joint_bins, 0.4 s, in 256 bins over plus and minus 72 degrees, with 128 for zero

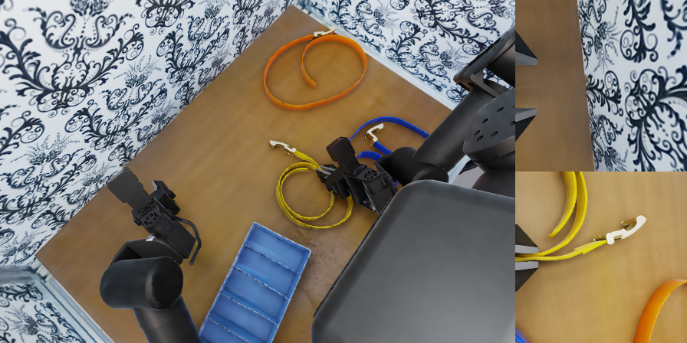R joints -19 -71 99 -129 -69 -25 -67, 195 -252 30, 58 -10 -81, -17 -98 0, 8. L joints -11 16 -20 -118 54 66 48, 476 99 133, 70 -9 -71, -13 -99 0, 44. Camera 176 51 840, 19 -22 -96, -76 -65 0

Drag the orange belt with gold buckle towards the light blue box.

123 117 126 114 125 136 128 67 128 128 128 128 128 128 128 106
